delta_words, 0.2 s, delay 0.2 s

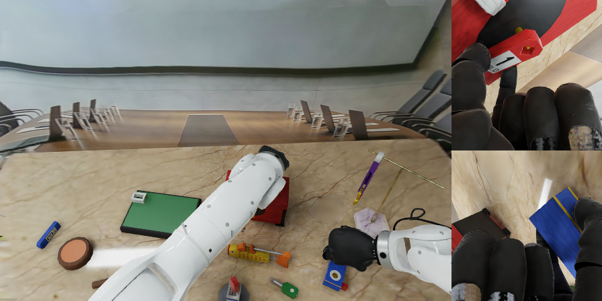R 291 770 387, 8 99 15, 89 0 -46, 37, tips 3 -121 192, 6 -170 191, -3 -130 114, 11 -124 105, 25 -126 96. L 115 679 543, 10 99 -2, 16 1 99, 22, tips -13 138 201, -13 161 187, -25 138 99, -4 131 97, 12 130 94. Camera 810, -1 71 70, 100 2 0

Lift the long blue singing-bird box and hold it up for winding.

R left 1 up 26 away 2 tipaway 0 close 37t499499500i500500500 L down 5 tipaway 0 close 22t500500500i500500500
